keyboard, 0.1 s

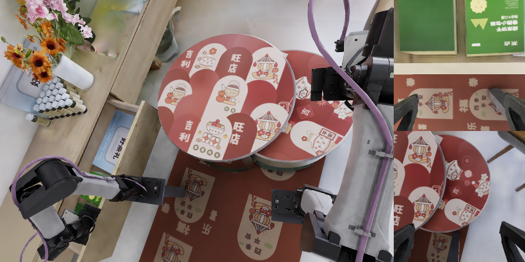R 179 526 252, 3 88 47, 100 1 -10, 90. L -718 805 -89, -37 92 11, 35 2 94, 90. Camera 839, -29 91 30, 95 30 0

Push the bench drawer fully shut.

-
